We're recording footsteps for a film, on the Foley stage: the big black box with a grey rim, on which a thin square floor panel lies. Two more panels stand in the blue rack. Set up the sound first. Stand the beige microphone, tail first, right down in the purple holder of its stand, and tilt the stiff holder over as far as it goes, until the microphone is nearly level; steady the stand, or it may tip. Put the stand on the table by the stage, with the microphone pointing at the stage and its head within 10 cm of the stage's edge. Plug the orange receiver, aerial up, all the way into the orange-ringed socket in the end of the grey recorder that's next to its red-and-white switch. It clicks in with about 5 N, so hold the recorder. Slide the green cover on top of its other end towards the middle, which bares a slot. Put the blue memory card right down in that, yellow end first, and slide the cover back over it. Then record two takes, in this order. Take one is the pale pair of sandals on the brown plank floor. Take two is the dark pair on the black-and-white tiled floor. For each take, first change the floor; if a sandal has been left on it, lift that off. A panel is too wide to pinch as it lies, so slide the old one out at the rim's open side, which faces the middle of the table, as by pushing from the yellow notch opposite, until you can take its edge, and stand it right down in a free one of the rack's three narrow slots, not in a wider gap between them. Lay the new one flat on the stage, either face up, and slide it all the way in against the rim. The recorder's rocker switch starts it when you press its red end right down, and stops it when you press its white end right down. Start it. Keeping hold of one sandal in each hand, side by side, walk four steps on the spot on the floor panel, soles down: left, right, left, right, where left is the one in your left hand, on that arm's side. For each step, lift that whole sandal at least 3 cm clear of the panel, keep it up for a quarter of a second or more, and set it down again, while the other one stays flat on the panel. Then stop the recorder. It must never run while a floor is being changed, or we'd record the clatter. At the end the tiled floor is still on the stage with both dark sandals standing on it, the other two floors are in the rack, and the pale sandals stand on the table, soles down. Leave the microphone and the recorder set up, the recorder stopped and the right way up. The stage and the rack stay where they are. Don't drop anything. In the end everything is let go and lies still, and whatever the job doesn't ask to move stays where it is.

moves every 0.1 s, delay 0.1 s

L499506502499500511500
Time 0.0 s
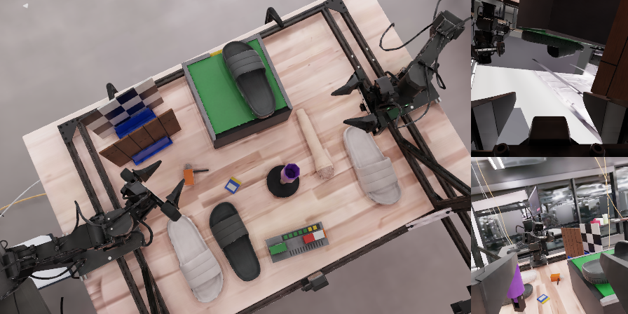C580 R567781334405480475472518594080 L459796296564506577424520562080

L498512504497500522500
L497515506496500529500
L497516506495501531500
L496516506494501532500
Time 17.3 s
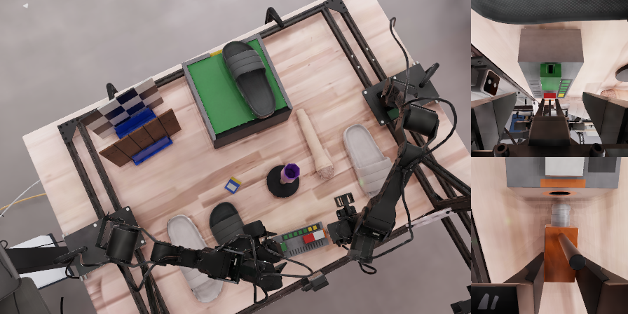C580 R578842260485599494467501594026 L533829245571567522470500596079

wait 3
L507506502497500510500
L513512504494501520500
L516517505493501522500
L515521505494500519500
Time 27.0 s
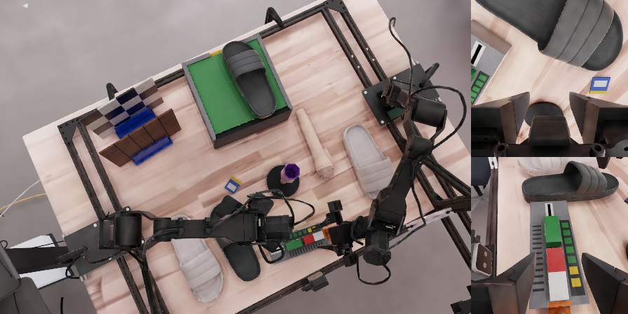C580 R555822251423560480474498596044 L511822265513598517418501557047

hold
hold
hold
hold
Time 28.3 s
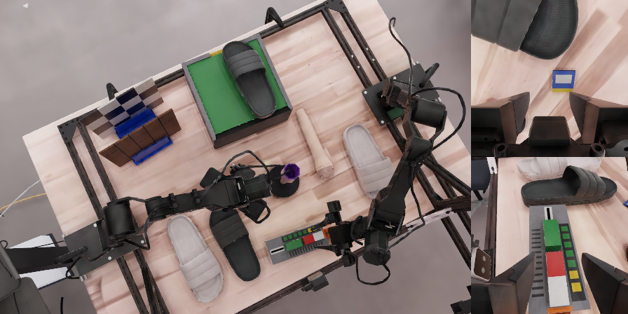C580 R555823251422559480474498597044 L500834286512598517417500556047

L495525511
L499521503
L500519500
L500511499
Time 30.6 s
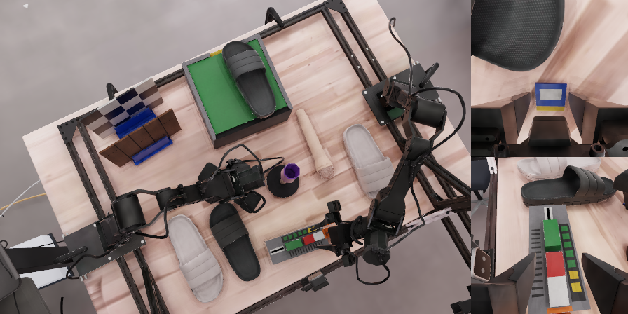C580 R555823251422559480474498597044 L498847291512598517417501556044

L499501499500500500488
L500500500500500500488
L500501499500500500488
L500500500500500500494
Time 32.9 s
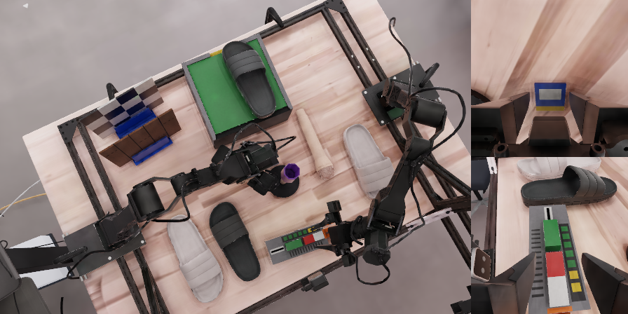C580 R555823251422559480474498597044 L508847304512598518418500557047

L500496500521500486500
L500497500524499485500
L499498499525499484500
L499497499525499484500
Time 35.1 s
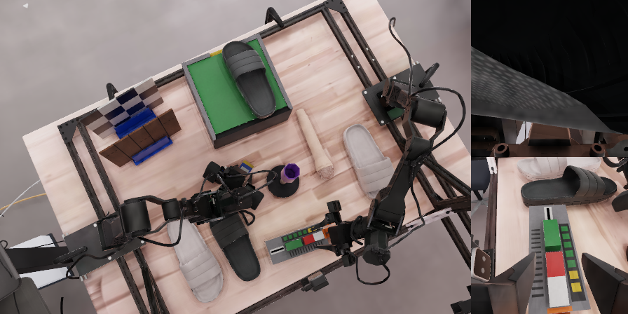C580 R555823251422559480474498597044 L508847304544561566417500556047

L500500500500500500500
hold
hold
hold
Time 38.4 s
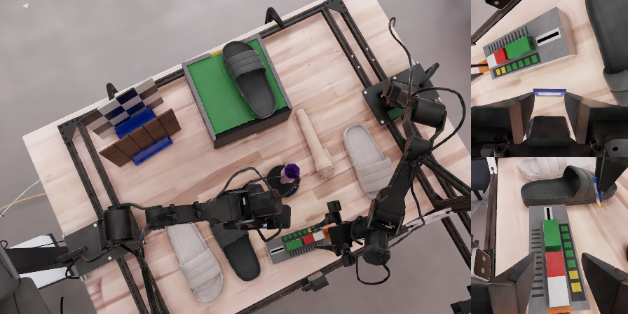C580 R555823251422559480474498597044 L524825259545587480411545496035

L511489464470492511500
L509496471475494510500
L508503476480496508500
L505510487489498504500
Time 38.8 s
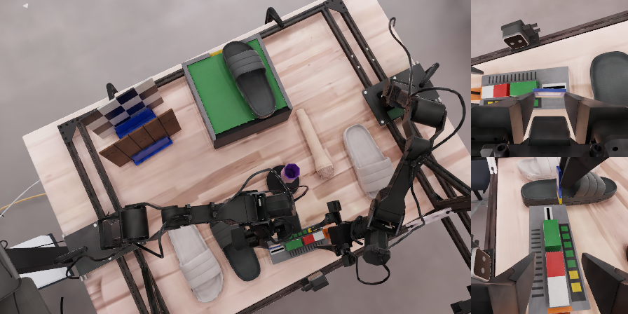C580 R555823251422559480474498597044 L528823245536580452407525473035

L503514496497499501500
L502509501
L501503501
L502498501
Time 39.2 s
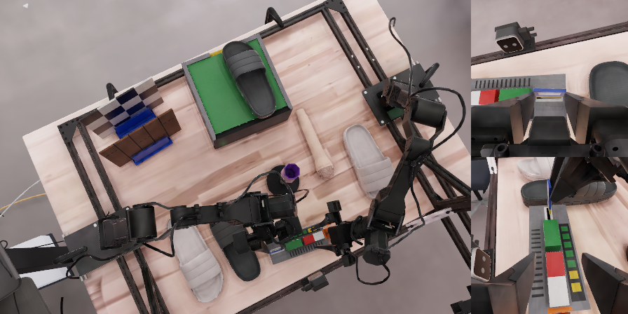C580 R555823251422559480474498597044 L528827243534578448407520469035

L501498501
L502497501
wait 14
L501501501
L501504500
L502504501500499499500
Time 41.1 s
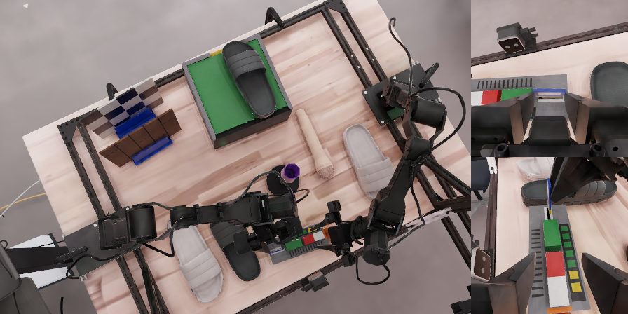C580 R555823251422559480474498597044 L529827243535578448407521469035

L502504501
L502504501
L501504500
L500504500
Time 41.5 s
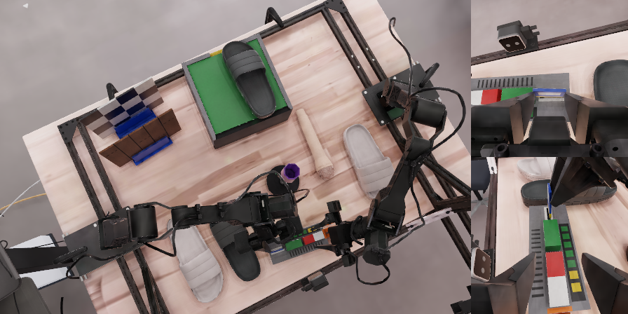C580 R555823251422559480474498597044 L530828243536578448407522469035

L500504500
L500505500
L500504500
L499504499
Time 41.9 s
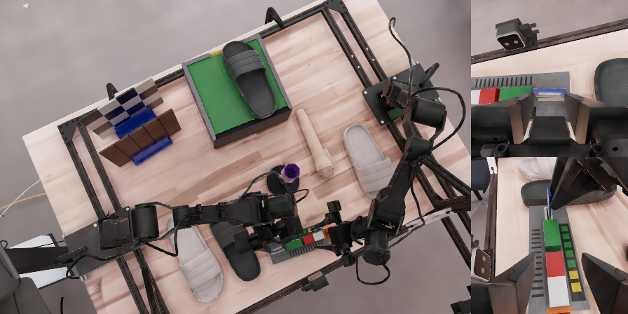C580 R555823251422559480474498597044 L530830243536578448408522469035

L497505499499500502500
L497504499
L498503499
L499503499498500505500
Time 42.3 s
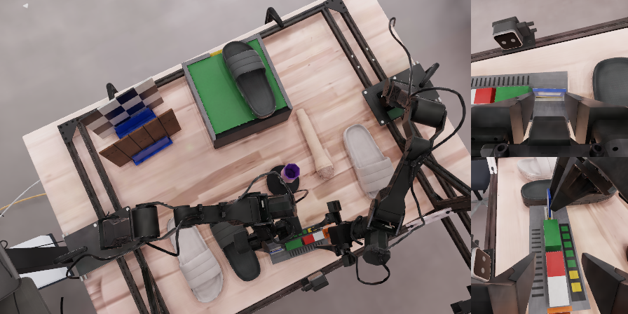C580 R555823251422559480474498597044 L529831243535577448407521469035

L501504500497500510500
L501502500498500508500
L500502501498500506500
L502503500497500507500
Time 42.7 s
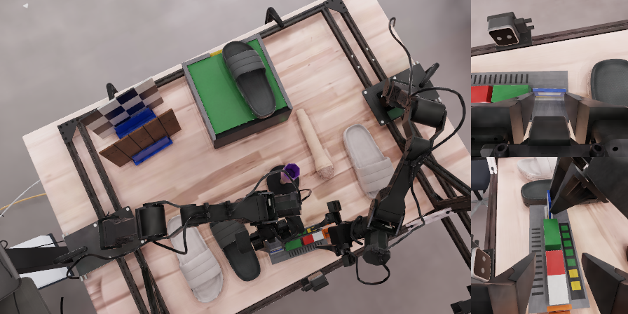C580 R555823251422559480474498597044 L529832243528579446406512468035

L502503501498500507500
L501503500499500504500
L502503501499500502500
L502504500
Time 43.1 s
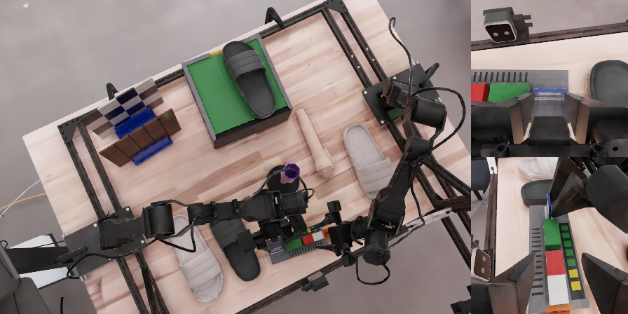C580 R555823251422559480474498597044 L530833243522580444405504468035

L501504500499500502500
L501504500
L501503500
hold
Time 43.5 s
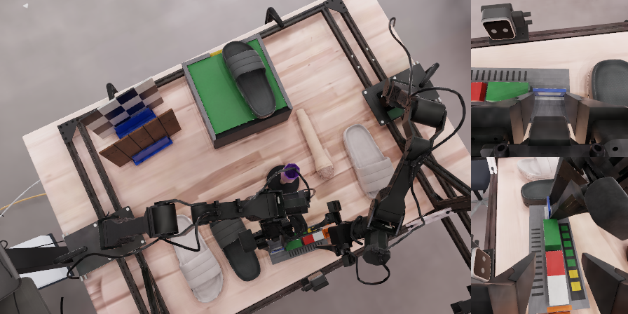C580 R555823251422559480474498597044 L530834243520580443405501468035

hold
hold
L500500501500499500514
L500500501500500500505
hold
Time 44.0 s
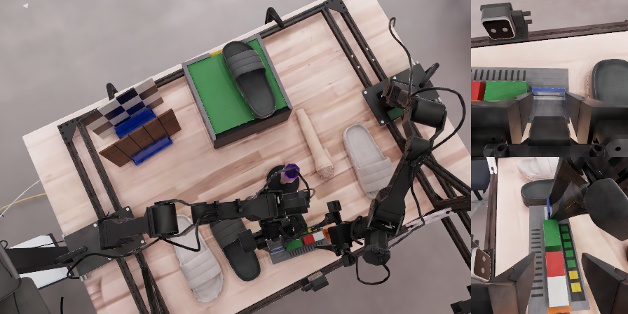C580 R555823251422559480474498597044 L530835243520579443405501468041

hold
hold
hold
L500489500501501500500
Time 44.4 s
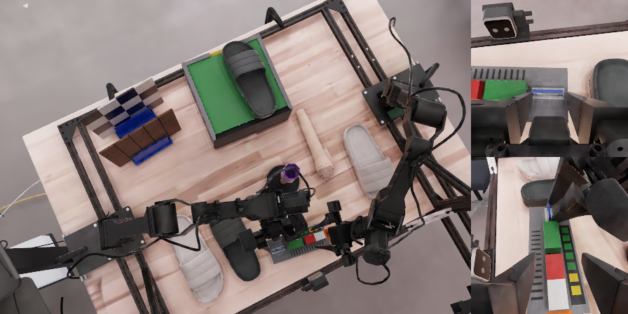C580 R555823251422559480474498597044 L530835243521579443405502468040

L500477499502502498500
L503479500512512490500
L504488501521521484500
L506494501526526481500
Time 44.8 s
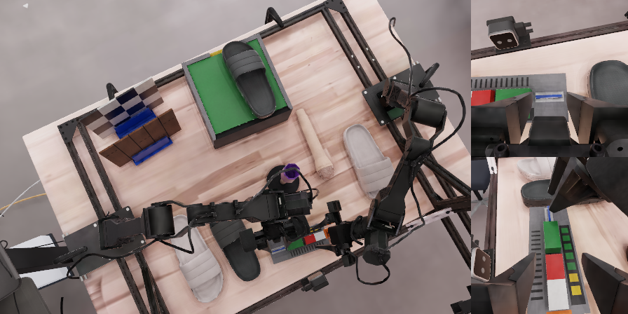C580 R555823251422559480474498597044 L531828243521583449403512479040

L506495502525526482500
L507498503526526483500
L508499503526527484500
L509501503527528486500
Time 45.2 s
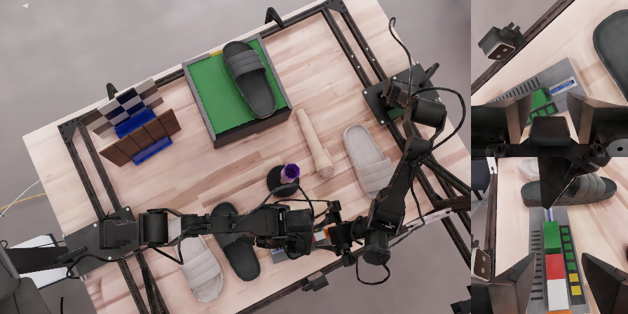C580 R555823251422559480474498597044 L534827244528591470409535524040

L509501504528528488500
L510501504529527489500
L511501504529527490500
L512501504529526492500
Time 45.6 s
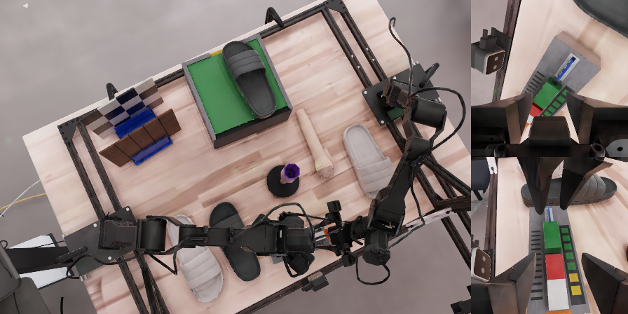C580 R555823251422559480474498597044 L538828246536593493434531569040

L513502504530526493500
L511502504525521495500
L508502503520516497500
L504501502510508498500
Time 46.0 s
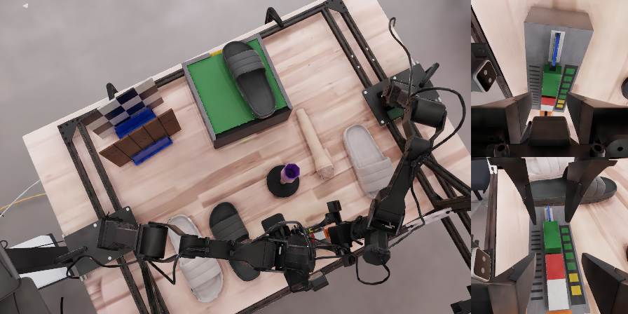C580 R555823251422559480474498597044 L543828247545589512464505593040

L501501501504503499500
hold
hold
hold
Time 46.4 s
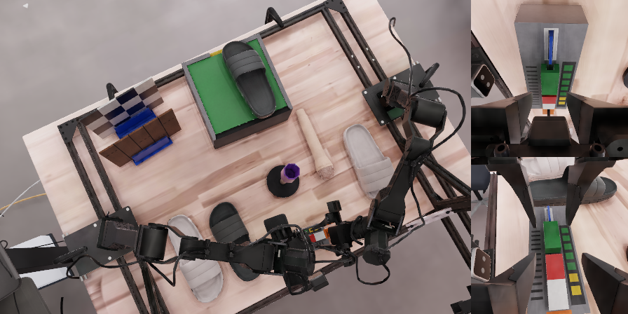C580 R555823251422559480474498597044 L543828248546587515469500595040

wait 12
L501507500
L502516500
L502519500500501501500
L501517500
L501509500500501500475
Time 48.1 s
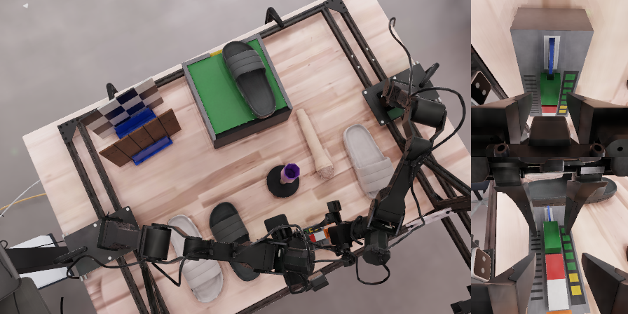C580 R555823251422559480474498597044 L544833248546587515469500595040

L500504499500501500475
L499501500500500500485
L500500500500500500493
L500501500500500500493
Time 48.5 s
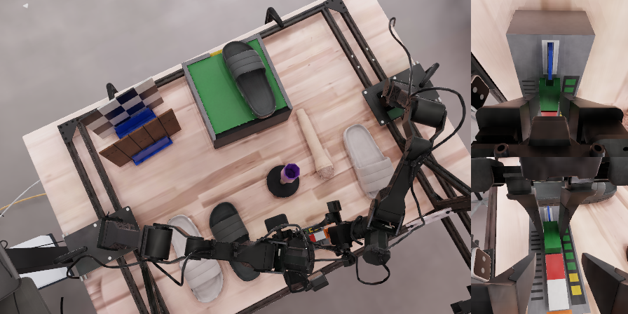C580 R555823251422559480474498597044 L544835248547587515469500595022

L500501500500500500493
L491500497
L483501494
L478501493
L478500493
L479501493
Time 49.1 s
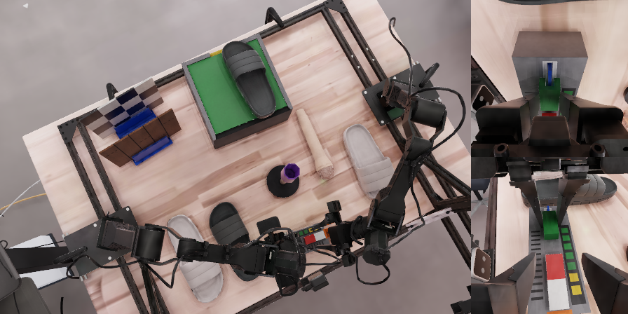C580 R555823251422559480474498597044 L538835246547587515470500595022

L482500494
L490501497
L497500499
hold
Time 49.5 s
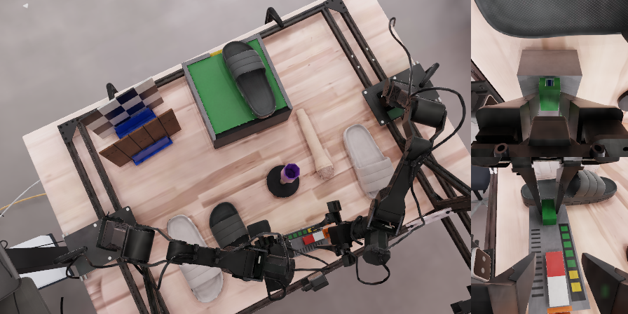C580 R555823251422559480474498597044 L532835244547587515470500595022

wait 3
L500500500500501501504
R500499511503498496500 L500500500500501501514
R501499523507496492500 L500500500500500500514
R503500540512492487500 L500500500500500500511
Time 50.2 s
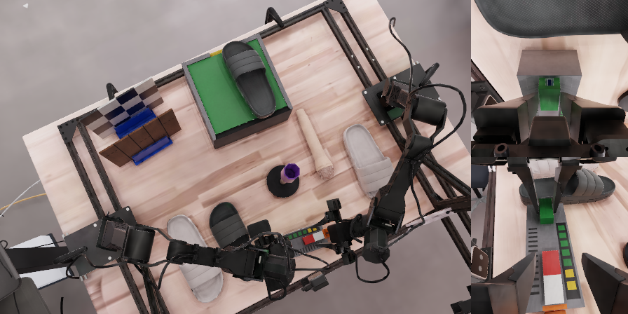C580 R555822254424562481473497596044 L532835244546587515470500595030

R504501551516488483500
R506503556519484482500 L499487500500499499500
R507504555520482483500 L496476501
R507505552519479484500 L500477519507491495500
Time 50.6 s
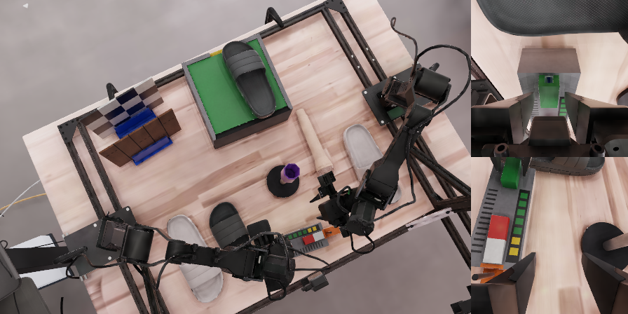C580 R556822274444581485454484588044 L531832244547587515469500595036

R507505549517477485500 L504483535514483490500
R507505544516475486500 L505493545517478487505
R506505541515474487500 L506497546517477486505
R505505537513473488500 L505501546516477485506
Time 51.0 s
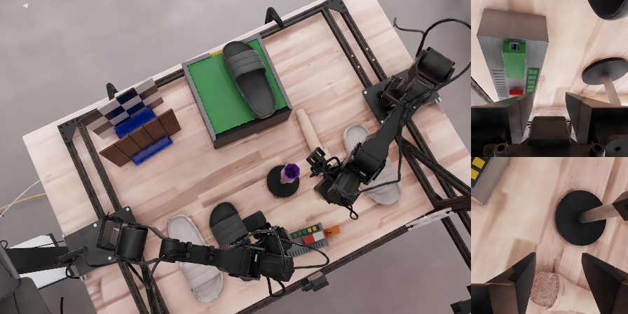C580 R558824292466593491426479563044 L533826257552575541448489585039

R504506534512472489500 L504503546516478485500
R504505530510471490500 L503504546515478484500
R503505528509471491500 L503504545514478483500
R503506526507470491500 L502504541512479483500
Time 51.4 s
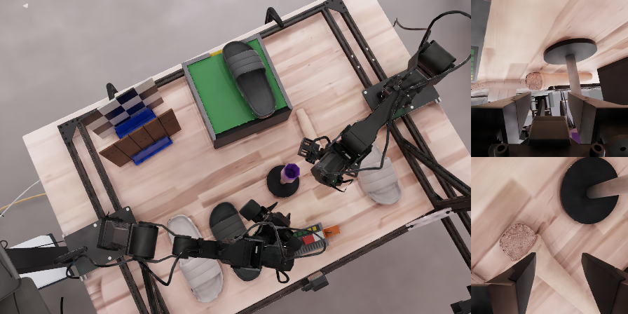C580 R560826305482598495405484527044 L535827275549551571423487562043

R502507525507470491500 L500504537510481483500
R502507523505469491500 L500503527508486487500
R502507522504469492500 L500502519506490490500
R502506517503475494500 L500501509503495496500
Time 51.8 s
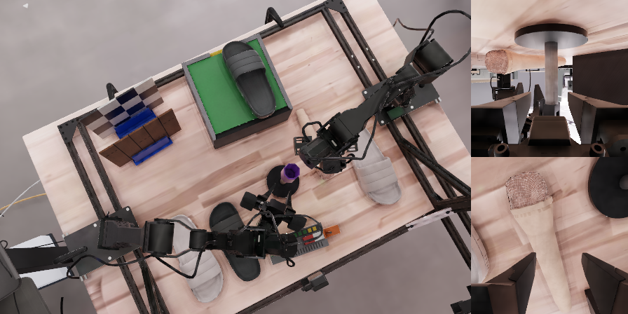C580 R561828315495600499401495484044 L535828289539531587409498541043

R502505513502481495500 L500501502
R501503506501491497500
R501501502501497498500
hold
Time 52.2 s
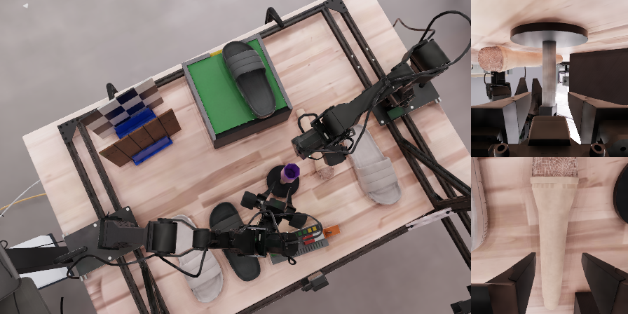C580 R561830319501600500407501462044 L535828290537529588408499539043

hold
hold
hold
R500511501 L504505509
R501522501 L507509517
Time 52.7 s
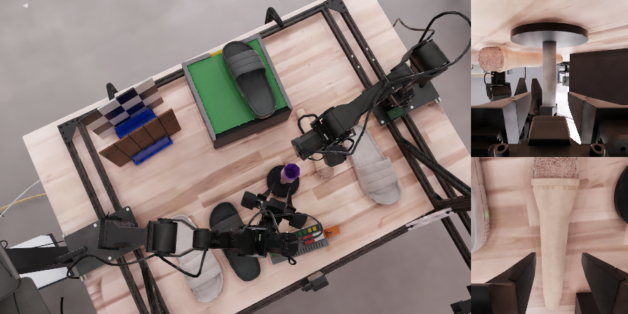C580 R561830319502600501407502462044 L535829290537529588408499539043

R502528501 L507509518500500499500
R502528501 L507507515
R501522501 L504504508500500499465
R501517501 L502501503500500500465
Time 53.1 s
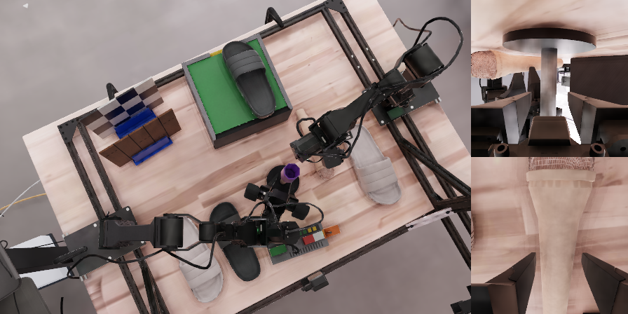C580 R562839319502600501407502462044 L537832296537528588408501538043

R500509500500500501474 L500500499500500500477
R500503500500500501474 L500500499500500500490
R501500500500500500484 L501500499500500500490
R501500501500500500484 L500501500500500500490
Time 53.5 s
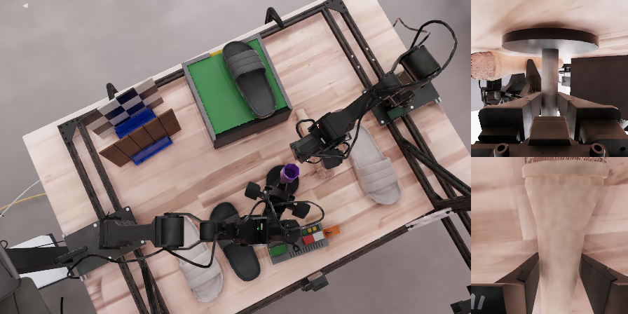C580 R562844319501600500407501462035 L537832297537529589408500538019

R500500500500500500484
hold
hold
hold
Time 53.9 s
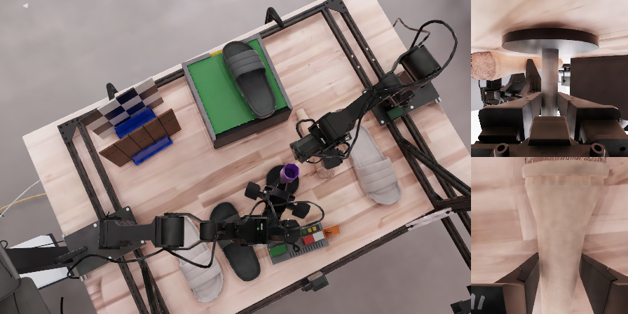C580 R562843319501600500407501462035 L537832297537528589408500538019

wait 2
R501487500
R501474501
R497460497495504502490
R493453493491508505490
R487446486483513510490
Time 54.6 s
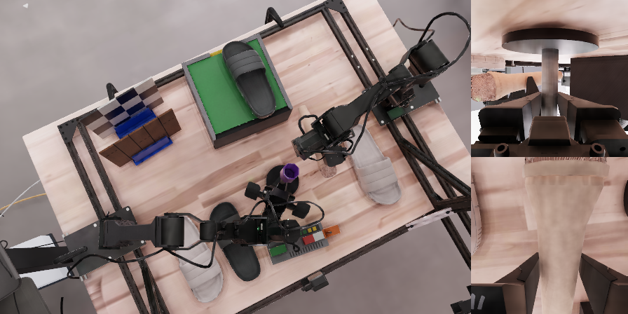C580 R561832319499600497406498465035 L537832297537528589408500538019

R484444482477517512490
R481444480473518513490
R480444479473517513490
R480443479472514512490
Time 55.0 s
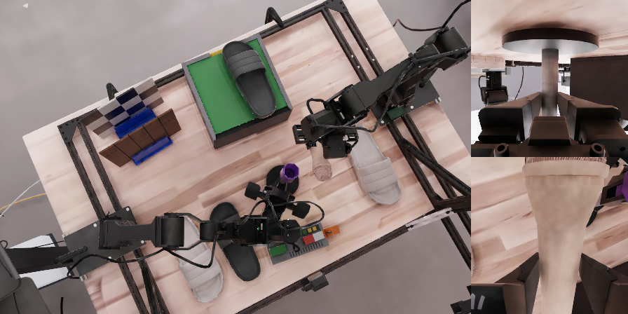C580 R555810312479593469403475491035 L537832297537528589408500538019

R480443480471513512490
R480443481470512511490
R479443481470511510490
R480443481469509508490
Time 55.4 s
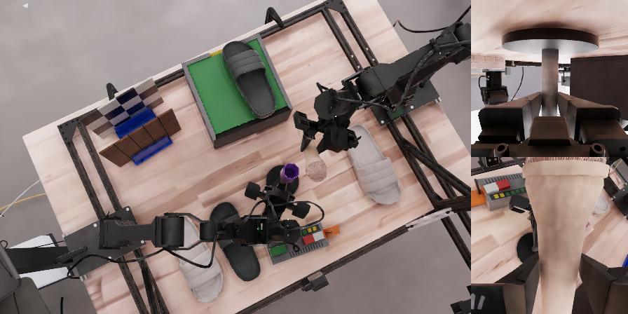C580 R546787305458569442410463522035 L537832297537528589408500538019

R481442481468508507490
R482443481466506503490
R483446481464504501490
R486458483465501496490
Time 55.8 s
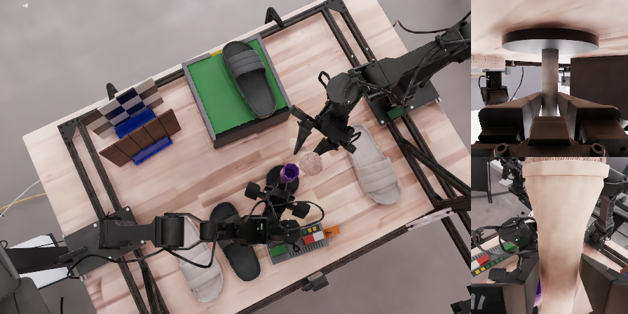C580 R539764298446535423416472547035 L537832297537528589408500538019

R490469484467498493490
R494493490480498494490
R497510496491499498490
R500511499
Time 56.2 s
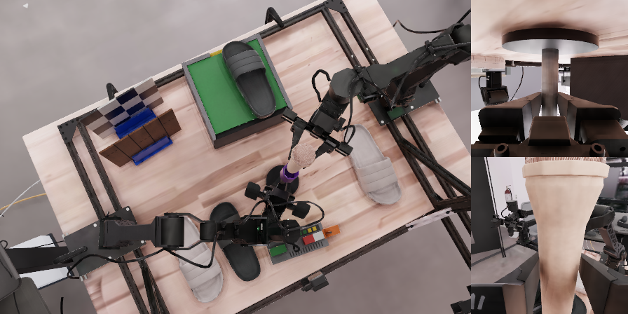C580 R534756293447508415415497553035 L537832297537528589408500538019

R500505500
hold
hold
R501507499
R501514500
